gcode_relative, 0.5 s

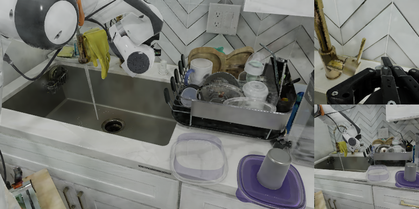R 676 373 134, 60 74 -30, 77 -64 -2, 0. Camera 119 -439 569, 48 64 -60, 80 -60 0

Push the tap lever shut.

G91 G1 X26.3 Y49.1 Z-8.8 A-0.1 B0.0 C-0.5 S0.4
